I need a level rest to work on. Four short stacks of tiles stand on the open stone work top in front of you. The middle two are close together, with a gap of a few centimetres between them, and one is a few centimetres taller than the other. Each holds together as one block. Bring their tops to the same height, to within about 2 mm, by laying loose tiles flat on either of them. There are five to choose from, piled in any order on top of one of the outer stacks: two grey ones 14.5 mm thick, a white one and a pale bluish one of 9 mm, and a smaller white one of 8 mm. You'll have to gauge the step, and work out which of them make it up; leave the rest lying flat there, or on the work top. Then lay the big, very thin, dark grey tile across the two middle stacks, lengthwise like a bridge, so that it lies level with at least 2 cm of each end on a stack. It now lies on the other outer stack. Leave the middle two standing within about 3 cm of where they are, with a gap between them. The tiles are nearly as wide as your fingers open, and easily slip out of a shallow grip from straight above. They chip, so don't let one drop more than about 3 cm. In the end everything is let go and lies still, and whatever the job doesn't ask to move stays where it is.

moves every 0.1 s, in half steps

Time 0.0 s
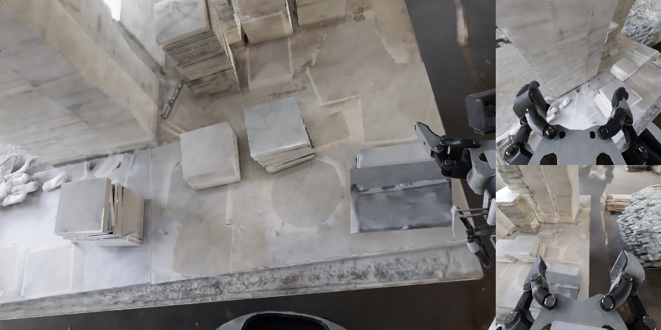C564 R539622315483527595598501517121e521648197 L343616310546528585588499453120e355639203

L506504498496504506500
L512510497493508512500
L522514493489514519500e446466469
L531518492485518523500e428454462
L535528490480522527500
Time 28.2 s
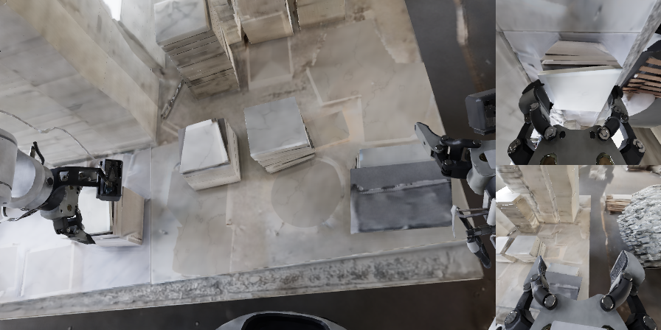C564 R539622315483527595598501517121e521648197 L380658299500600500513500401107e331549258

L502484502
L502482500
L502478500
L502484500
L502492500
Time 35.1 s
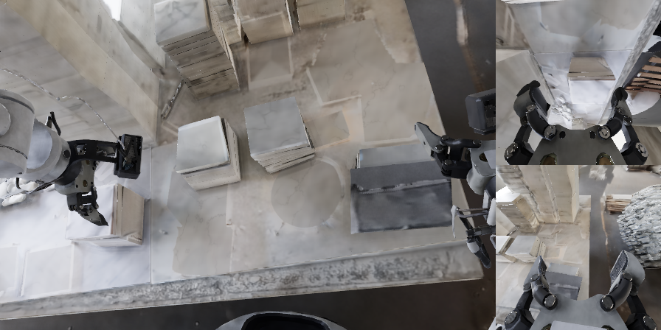C564 R539622315483527595598501517121e521648197 L392651306500600500508500400119e340544264

L471500480500502498500
L469498480
L467500480
L475500483498502500500
L479500487
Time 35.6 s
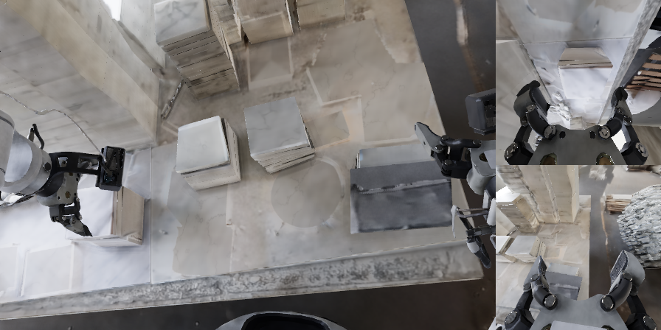C564 R539622315483527595598501517121e521648197 L385651302500600500506500400119e334545259

L486498491
L488498491
L490500491
L488500491
L488500491500502500500
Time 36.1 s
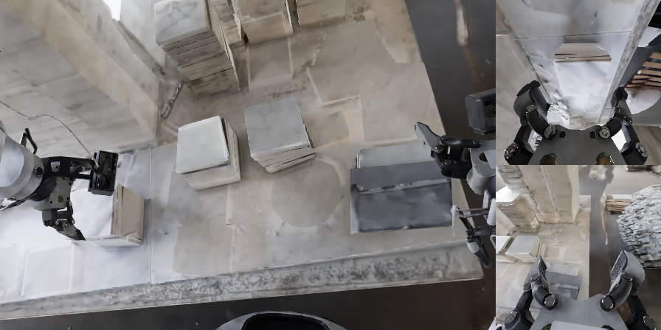C564 R539622315483527595598501517121e521648197 L382651300500600500506500400119e331546256

L488500493
L490500493
L494498496
hold
hold
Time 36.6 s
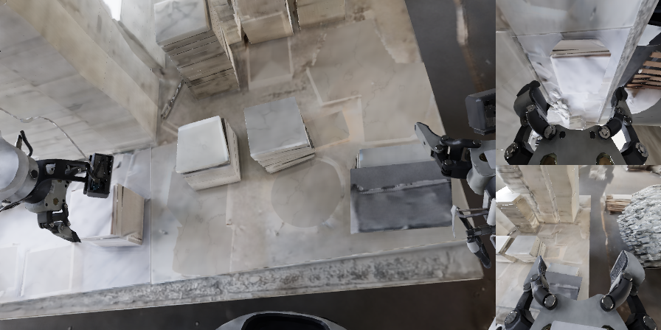C564 R539622315483527595598501517121e521648197 L380650299500600500505500400119e330547255

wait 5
L500508500
L500516498
L498522496
L498522498
L498518498
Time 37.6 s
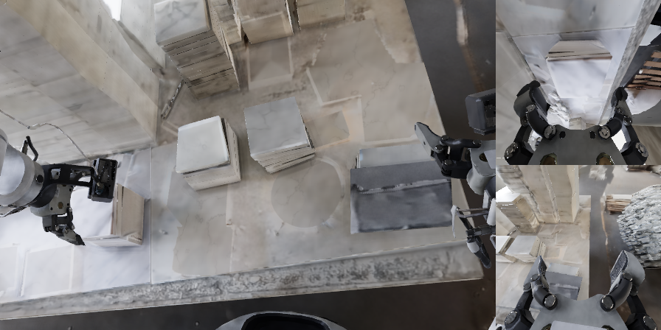C564 R539622315483527595598501517121e521648197 L380654299500600500505500400119e330548255

L498518500
L498520500
L498516500
L500516500
L500518502
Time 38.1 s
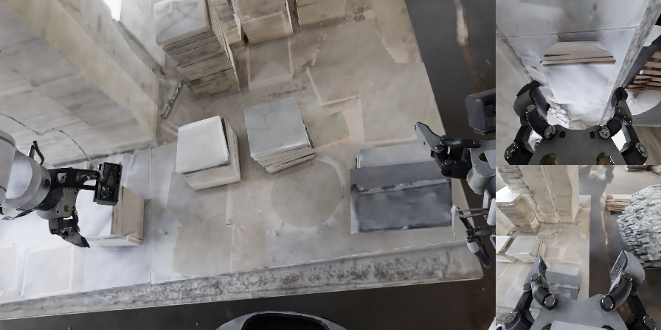C564 R539622315483527595598501517121e521648197 L380658298500600500505500400119e330549257

L500520502
L500520502
L500520502
L500518502
L500510502500498500461
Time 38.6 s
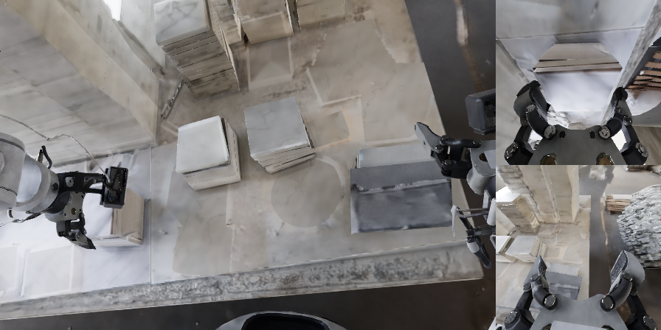C564 R539622315483527595598501517121e521648197 L380662299500600500505500400115e331551259

L500504502502498500461
L500502500500500500470
L500502500500500500470
L500502500500500500470
L500494500
L500486500
L500484502
